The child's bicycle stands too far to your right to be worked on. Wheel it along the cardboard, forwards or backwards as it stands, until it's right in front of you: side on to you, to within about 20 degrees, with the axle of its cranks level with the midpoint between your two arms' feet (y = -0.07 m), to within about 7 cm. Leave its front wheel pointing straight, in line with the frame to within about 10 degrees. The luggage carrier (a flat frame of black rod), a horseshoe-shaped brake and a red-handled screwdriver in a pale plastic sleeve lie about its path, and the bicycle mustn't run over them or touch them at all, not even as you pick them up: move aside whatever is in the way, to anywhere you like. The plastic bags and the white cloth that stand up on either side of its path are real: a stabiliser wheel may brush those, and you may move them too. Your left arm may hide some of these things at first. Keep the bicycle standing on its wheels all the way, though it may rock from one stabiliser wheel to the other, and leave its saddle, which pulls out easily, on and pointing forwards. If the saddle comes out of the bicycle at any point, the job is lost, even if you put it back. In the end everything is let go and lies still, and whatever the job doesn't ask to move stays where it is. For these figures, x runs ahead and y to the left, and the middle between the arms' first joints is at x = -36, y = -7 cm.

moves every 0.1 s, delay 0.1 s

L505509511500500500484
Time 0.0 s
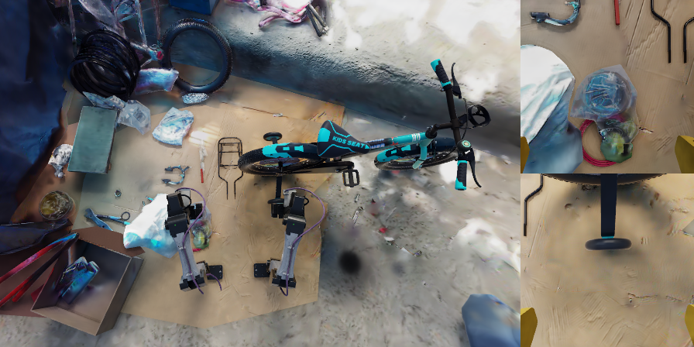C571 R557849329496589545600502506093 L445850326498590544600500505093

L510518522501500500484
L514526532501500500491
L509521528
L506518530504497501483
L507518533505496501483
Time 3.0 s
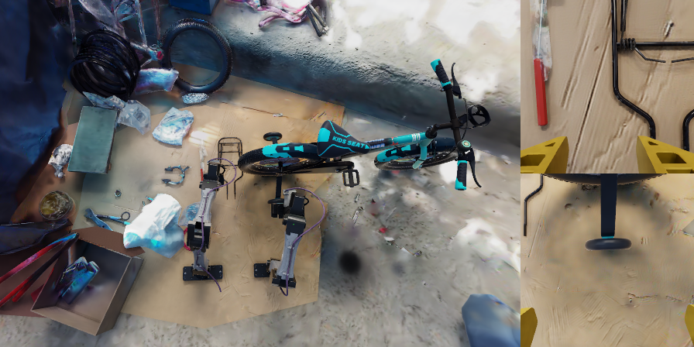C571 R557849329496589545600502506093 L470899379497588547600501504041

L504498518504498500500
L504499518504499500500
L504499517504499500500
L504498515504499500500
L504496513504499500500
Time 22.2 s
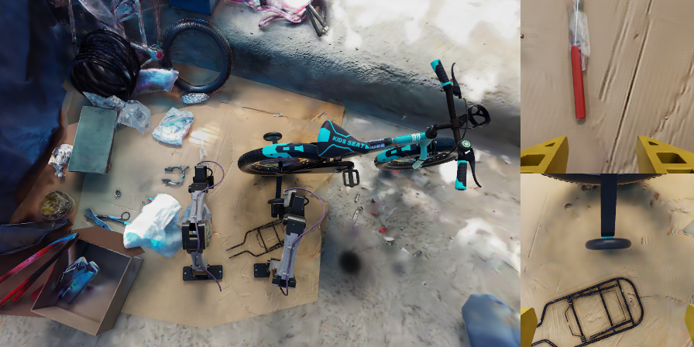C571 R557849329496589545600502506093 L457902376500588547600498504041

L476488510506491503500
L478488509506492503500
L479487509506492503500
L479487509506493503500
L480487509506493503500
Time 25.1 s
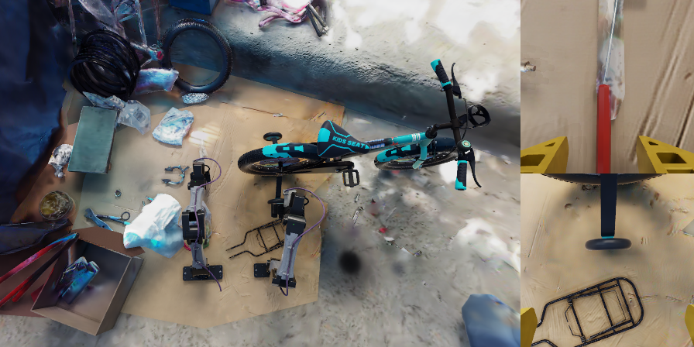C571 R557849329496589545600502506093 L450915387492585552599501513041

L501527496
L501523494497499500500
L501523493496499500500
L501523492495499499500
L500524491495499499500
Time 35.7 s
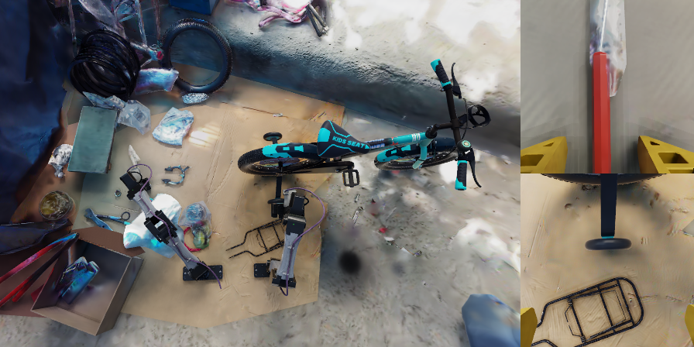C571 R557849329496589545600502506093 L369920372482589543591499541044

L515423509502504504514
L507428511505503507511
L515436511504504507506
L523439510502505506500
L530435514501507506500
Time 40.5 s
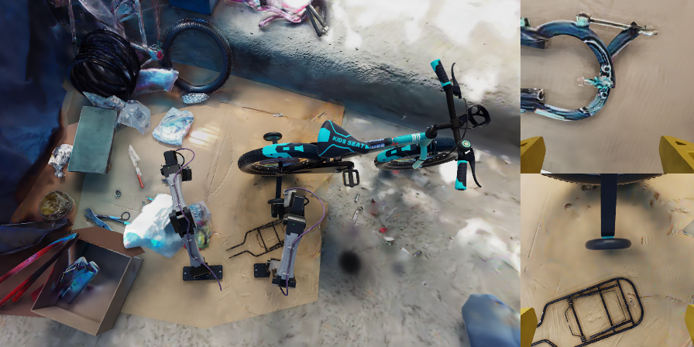C571 R557849329496589545600502506093 L425900378498598519600501506072

L495531516500505499500
L494550517497505499500
L494557517496504499500
L496563513496503498500
L497560510498502499500
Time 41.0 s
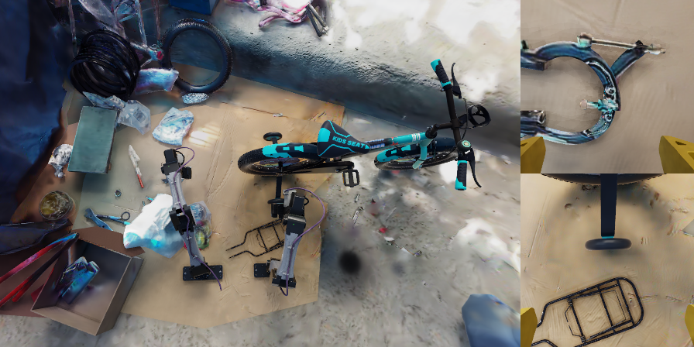C571 R557849329496589545600502506093 L423906382498598520600502503072

L497553508
L499553504498502499500
L499544502498502498500
L499539501497502498500
L500536499496502498500
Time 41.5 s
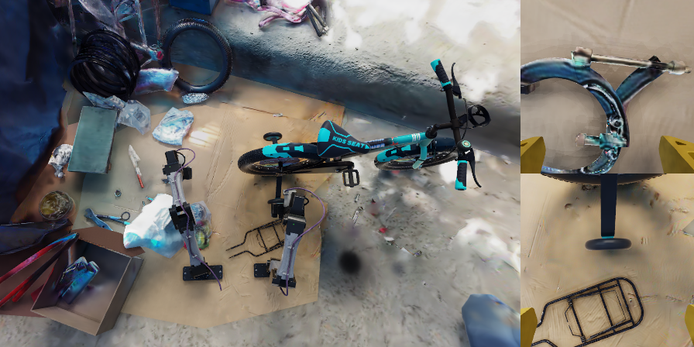C571 R557849329496589545600502506093 L423914385497597522600502503072

L501535497495502498500
L501535497495502498500
L501533497495502498500
L502530496496501498500
L502520496497501498500
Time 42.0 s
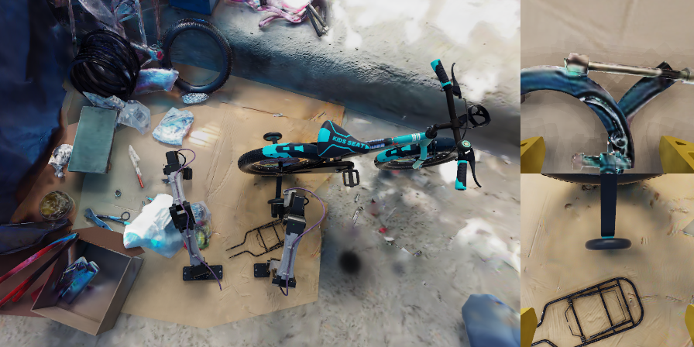C571 R557849329496589545600502506093 L422919385498598520600502501072

L501507498499501499460
L501505498499500499460
L501505497499500499460
L501505497498500500460
L501505497498500500460
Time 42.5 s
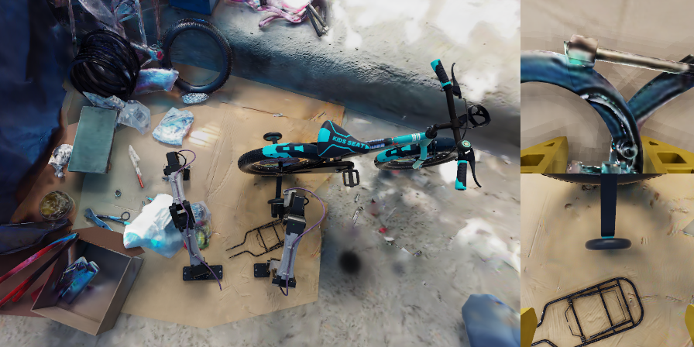C571 R557849329496589545600502506093 L423921386499598520600501500041

L501505497498500500460
L500494497
L500483497
L505464492
L510445488
L509447490
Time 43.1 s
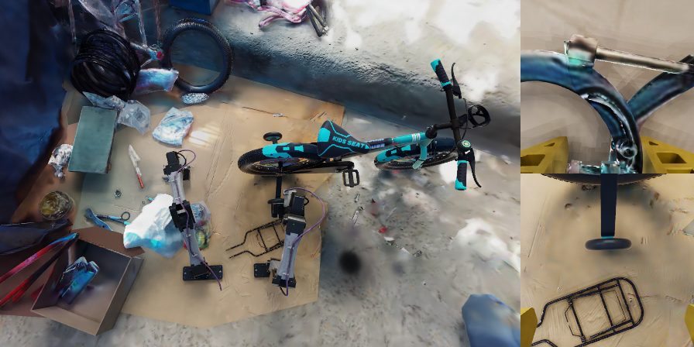C571 R557849329496589545600502506093 L423921384500598518600500500041

L506449495503499501490
L504451500505499502490
L503451502506499502490
L503452502506499502490
L503452502506499502490
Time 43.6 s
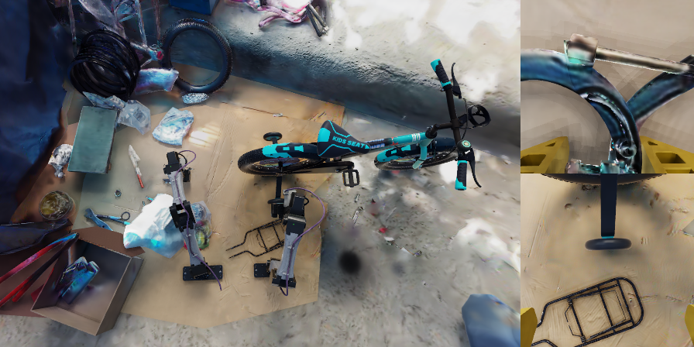C571 R557849329496589545600502506093 L424920382501599513600499500040

L502454504507499502490
L499458507508499502490
L498470507507499502490
L498486505504499501490
L498502501501499500466
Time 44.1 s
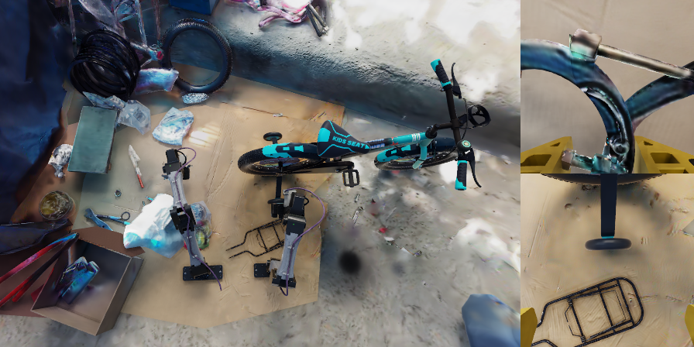C571 R557849329496589545600502506093 L425907382499598519600501500035

L499509500499500500467
L499510500499500500467
L499510500
L499509500
L499509500
L499508500
L499507501
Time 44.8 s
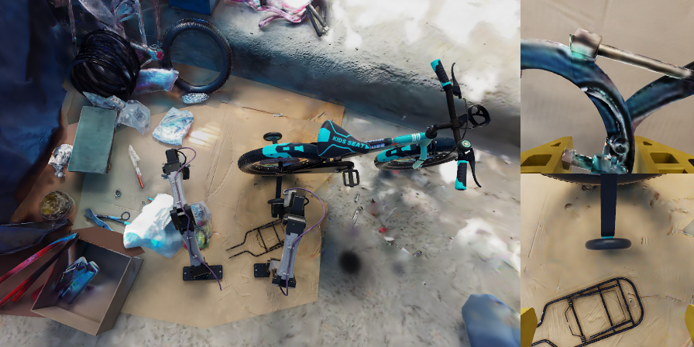C571 R557849329496589545600502506093 L425906382499598519600501501035

L499505501
L499502502
L499502501
L499502500
L499502500
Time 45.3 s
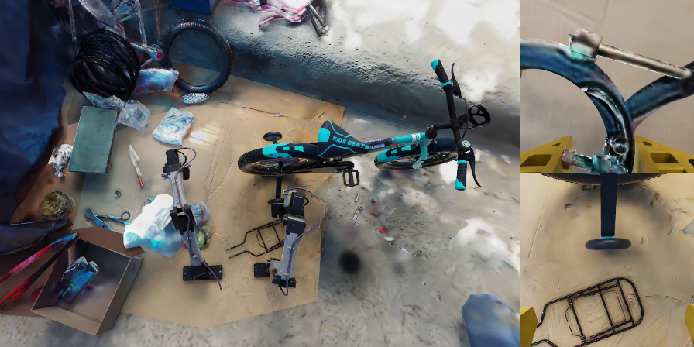C571 R557849329496589545600502506093 L425907382499598519600501501035

L500502500
L500502500
L500502500
L500502500
L500502500
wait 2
L513499492
L525496485499499499490
L536491477499498499490
L530474487504498501490
L529459493509498503490
L527456493511497503490
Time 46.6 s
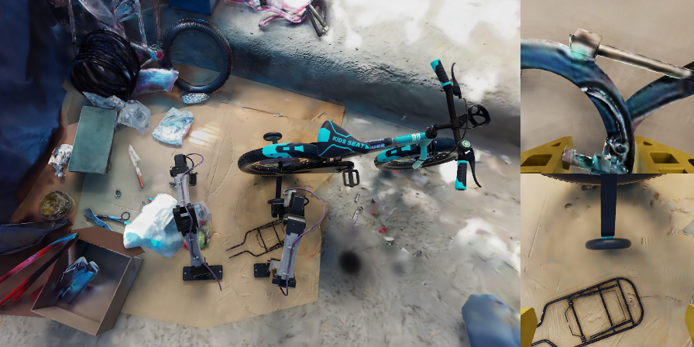C571 R557849329496589545600502506093 L436914374502599510600498500034

L531463483508496503490
L524471486506496502490
L526475485505496502490
L527476484506496502490
L531475476505495502490
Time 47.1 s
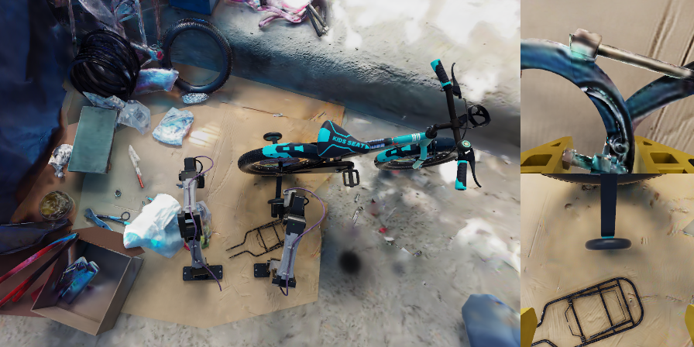C571 R557849329496589545600502506093 L447908369501599514600499502034

L524474483505496501490
L524473484506496501490
L524476481506496501490
L529480471504495502490
L533480468504496502490
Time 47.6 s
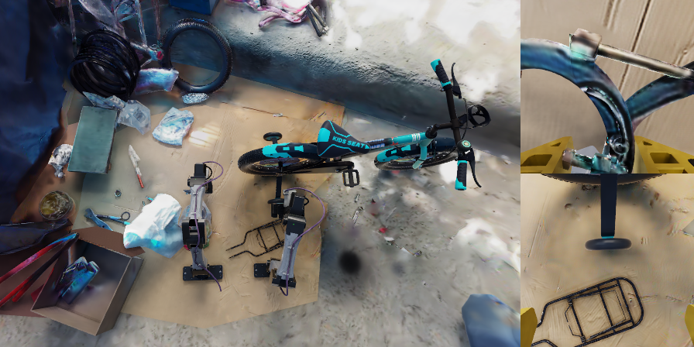C571 R557849329496589545600502506093 L458905361500599514600500504034

L533480469505496501490
L530481469506495501490
L516483479505494501490
L515485478505494501490
L517487475505494502490
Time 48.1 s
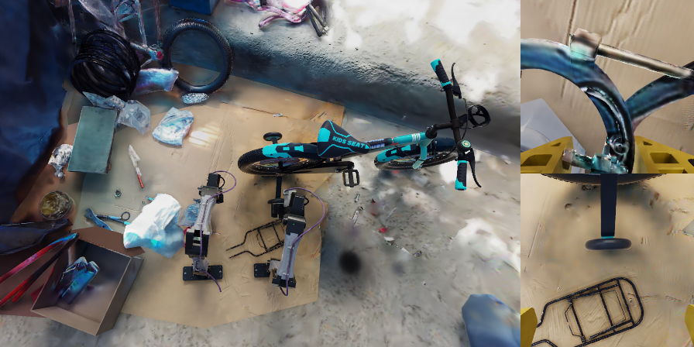C571 R557849329496589545600502506093 L472902349500599516600499505034

L521490464504495502490
L518488473504496501490
L517488475504496501490
L516490473504494501490
L518493464503494502490
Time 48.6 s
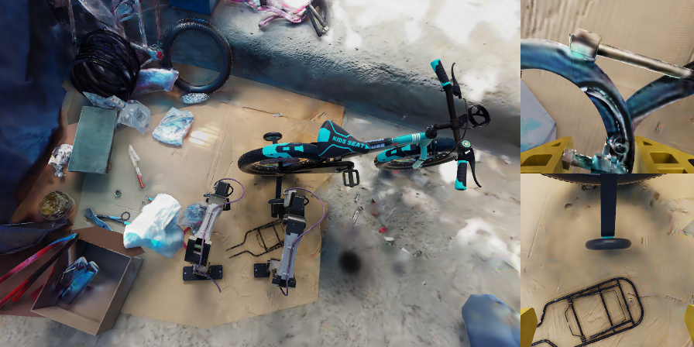C571 R557849329496589545600502506093 L480902339499599516600500507034

L514492471503496501490
L514491472504495501490
L514493470504494501490
L517496463503494502490
L513494472503495501490
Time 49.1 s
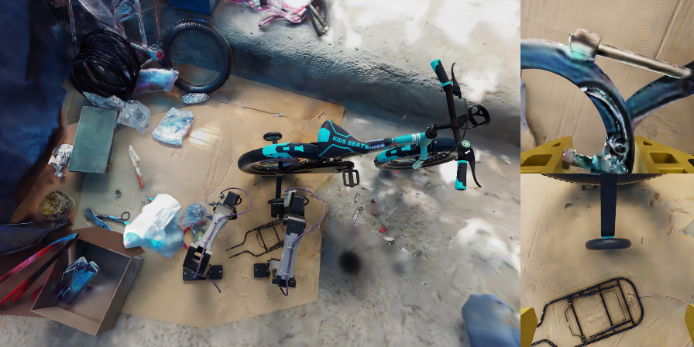C571 R557849329496589545600502506093 L489902327498599516600501508034

L510498473503494501490
L507503470503493502490
L506505469502494502490
L508511469503495501490
L505516473504494501490
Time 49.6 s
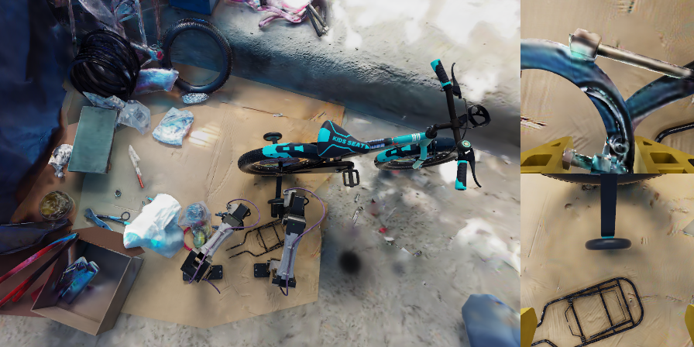C571 R557849329496589545600502506093 L497905315497599515600501509034

L501514480504494501490
L500514483504495501490
L499512489505495500490
L498514488505496500490
L498512488505496500490
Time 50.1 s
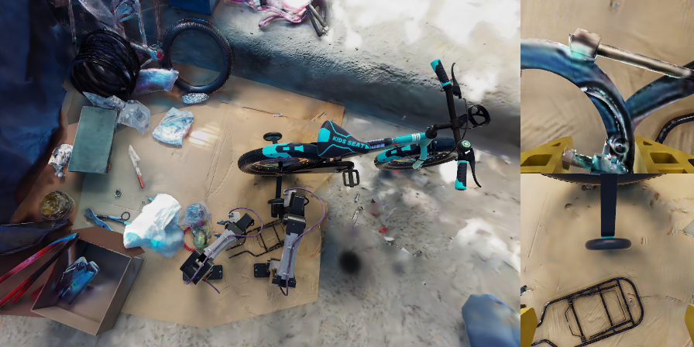C571 R557849329496589545600502506093 L499913307496599515599502512034

L497505494505497500490
L497503499505497500490
L496503502505498500490
L494505500504498501490
L493505499503499502490
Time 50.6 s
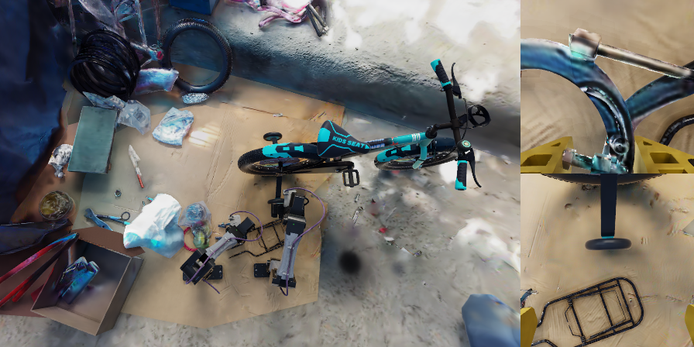C571 R557849329496589545600502506093 L500917305497599517599500514034

L493506499503499503490
L493507499502499503490
L493508498502499503490
L493509498502499502490
L493511498
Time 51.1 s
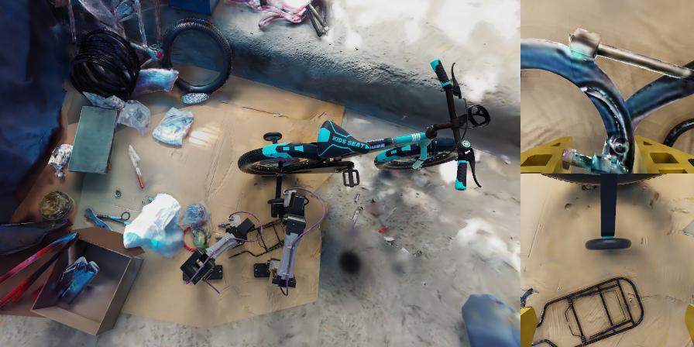C571 R557849329496589545600502506093 L500918305497598518599500515034

L493511498501499502521
L493510498501499502521
L493509497500499502519
L492507496
L491506495499499503500
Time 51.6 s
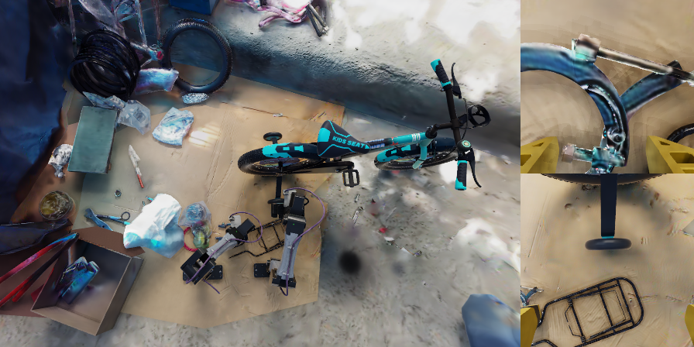C571 R557849329496589545600502506093 L501919306498598520599499514054

L490506494498499504500
L491505495499499504500
L493503496499500503500
L494503496
L496502497
